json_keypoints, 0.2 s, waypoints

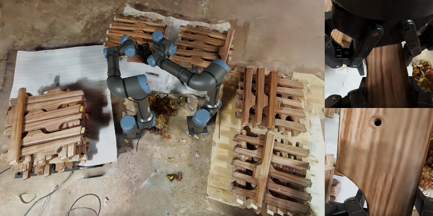R 513 16 283, 0 1 -100, -100 5 0, 65. L 518 51 289, -18 -68 -72, -97 24 1, 57. Camera -421 54 1612, 36 -3 -93, -8 -100 0
{"right": {"points": [513.0, 14.7, 403.5, 555.2, 13.6, 283.5, 470.8, 18.0, 283.5]}, "left": {"points": [538.8, 132.6, 374.5, 480.5, 60.8, 289.0, 554.8, 42.1, 288.4]}}

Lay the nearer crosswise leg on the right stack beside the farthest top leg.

{"right": {"points": [513.0, 14.6, 403.5, 535.2, 14.6, 283.5, 490.8, 16.9, 283.5]}, "left": {"points": [538.9, 132.5, 374.8, 465.9, 64.4, 289.4, 569.8, 38.3, 288.6]}}
